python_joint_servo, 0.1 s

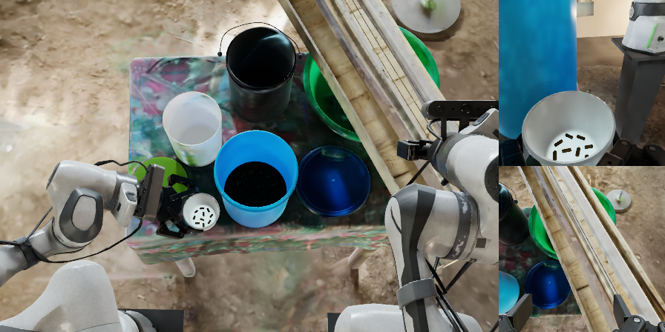R joints -4 -64 -7 -161 -2 125 -10, 346 -332 392, 48 1 -88, 2 -100 -1, 88. L joints -72 -80 123 -159 44 140 92, 291 110 67, -12 -90 -43, -99 14 -2, 77. Camera -75 -2 1471, 33 1 -94, 2 -100 0
right.servo_j([-0.066, -1.124, -0.131, -2.817, -0.031, 2.184, -0.170])
right.gripper.move(0.088)
left.servo_j([-1.262, -1.405, 2.146, -2.773, 0.767, 2.436, 1.606])
left.gripper.move(0.077)

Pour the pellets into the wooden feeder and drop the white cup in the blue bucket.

left.servo_j([-1.070, -1.394, 1.879, -2.867, 0.615, 2.269, 1.521])
left.gripper.move(0.037)
